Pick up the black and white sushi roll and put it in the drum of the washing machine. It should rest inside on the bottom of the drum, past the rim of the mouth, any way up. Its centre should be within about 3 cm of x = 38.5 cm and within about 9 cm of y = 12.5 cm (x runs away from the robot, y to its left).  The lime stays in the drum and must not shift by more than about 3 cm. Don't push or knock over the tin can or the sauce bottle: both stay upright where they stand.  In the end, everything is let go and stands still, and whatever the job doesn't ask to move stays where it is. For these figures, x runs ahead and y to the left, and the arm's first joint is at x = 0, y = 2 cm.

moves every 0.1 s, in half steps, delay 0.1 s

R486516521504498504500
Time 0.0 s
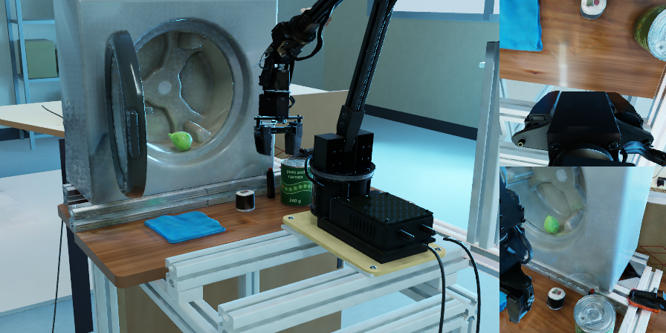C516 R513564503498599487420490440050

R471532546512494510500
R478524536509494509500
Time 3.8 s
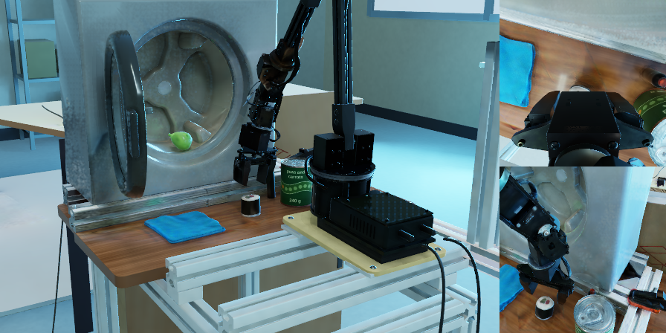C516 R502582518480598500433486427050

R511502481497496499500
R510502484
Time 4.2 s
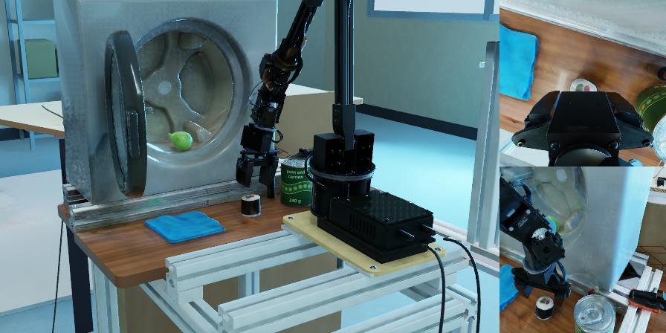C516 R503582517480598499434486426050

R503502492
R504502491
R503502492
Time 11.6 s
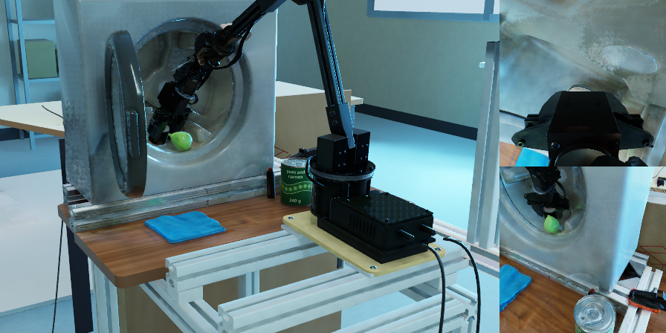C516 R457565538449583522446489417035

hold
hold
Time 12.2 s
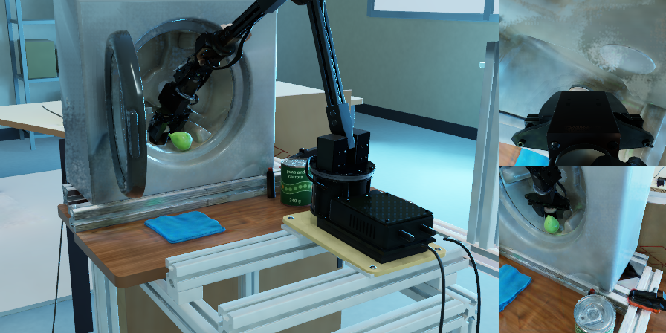C516 R457565539449583522446489417036

R500500500500500500511
hold
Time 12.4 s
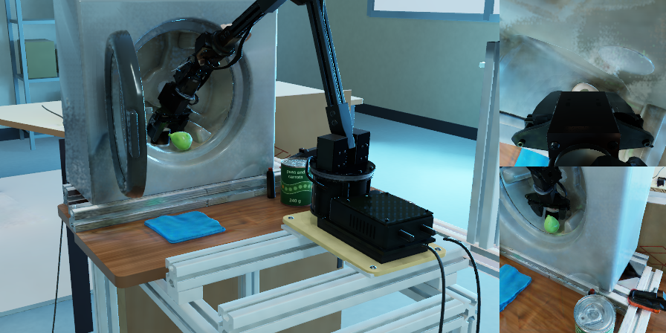C516 R457565539449583522446489417046

hold
hold
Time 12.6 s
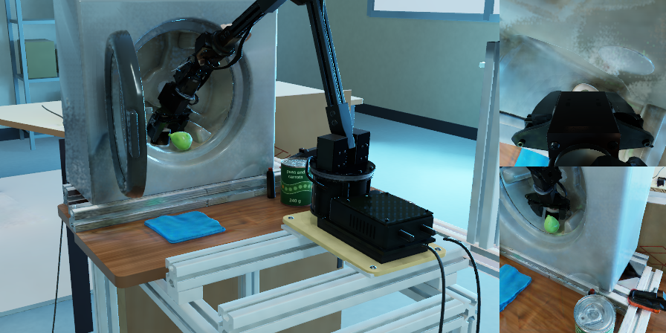C516 R457565539449583522446489417046

hold
R509482496504500503500
R519464493506500504500
R521442483514502506500
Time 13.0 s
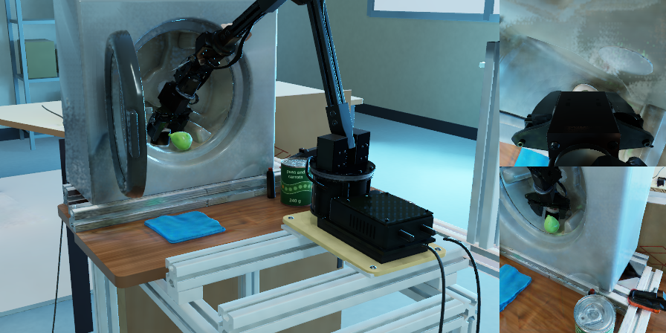C516 R457563539448583523446489417046

R523430479522504509500
R534442465511506499500
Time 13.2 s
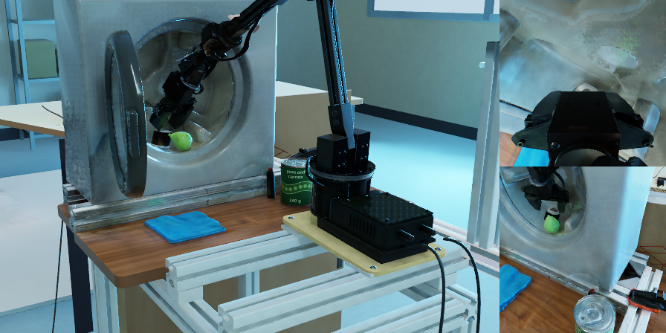C516 R461556538446579530445494417046

R544458449499506489500
R538470450496504487500
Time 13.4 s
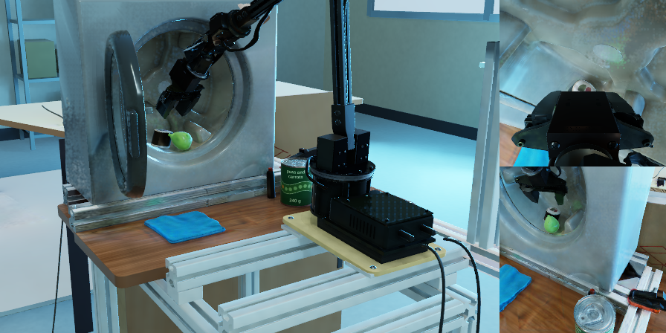C516 R465551534450580532442496419046

R530480449494504487500
R526490449491504487500
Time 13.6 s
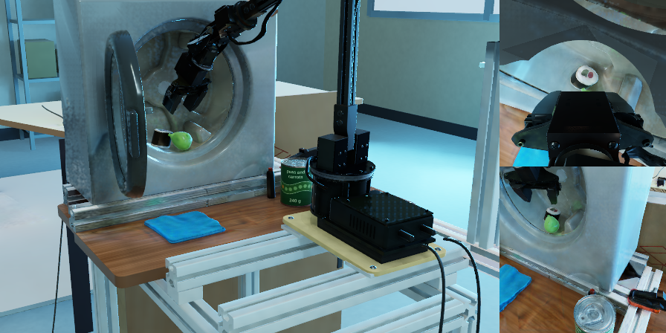C516 R468549530454583532440497420046

R521494452492502488500
R515494463494502492500
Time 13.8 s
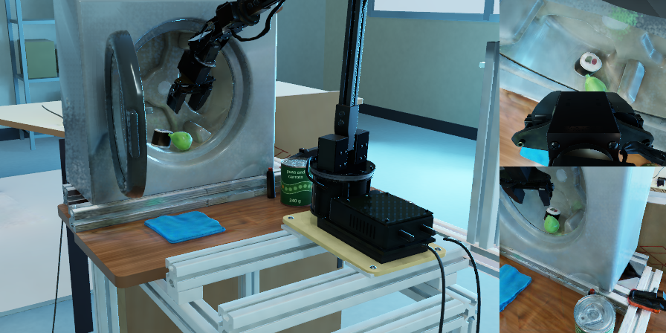C516 R470548526458586529439497421046

R512492470496500493500
R513490476
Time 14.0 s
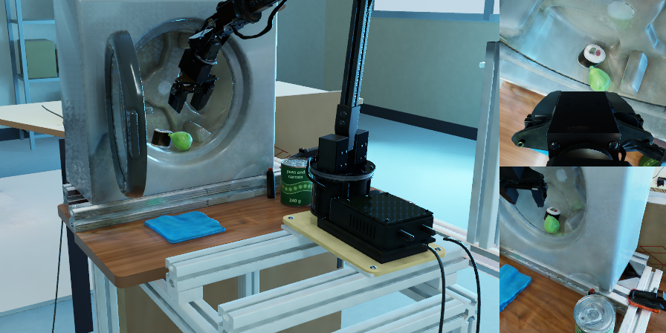C516 R472547523461587528438497422046

R511492477
R508494480498500496500
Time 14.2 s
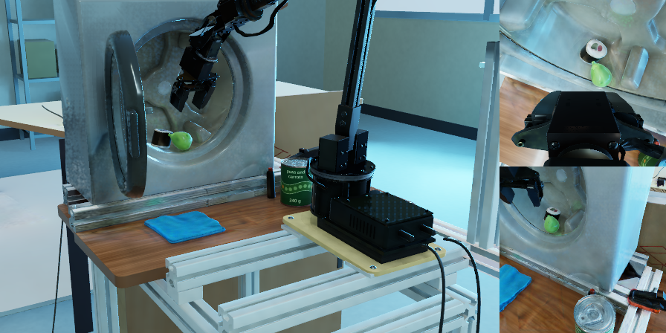C516 R472546522461587528438498421046

R509496482
R508496485
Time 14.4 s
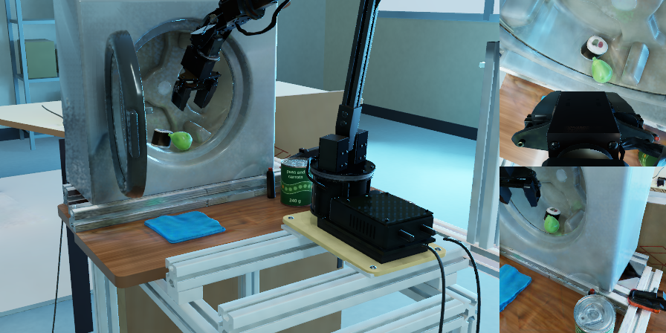C516 R473546520462588528438498421046

R508494485499502498500
R508494485
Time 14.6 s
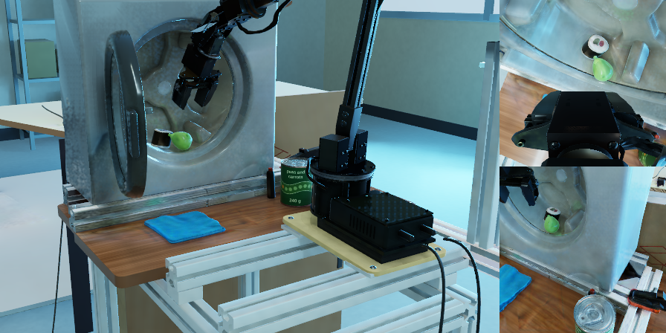C516 R474545520462588528438498422046

R504498487
R504502491
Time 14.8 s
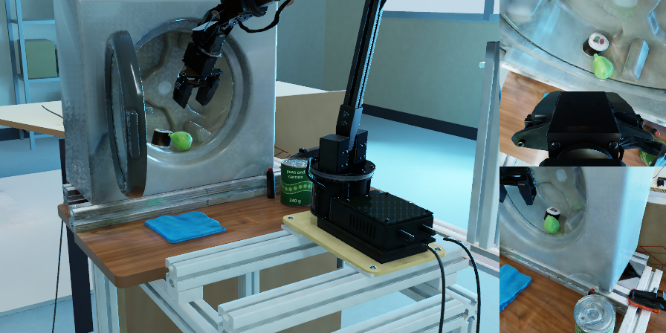C516 R474545519462588528437498422046

R503504492
R504502494
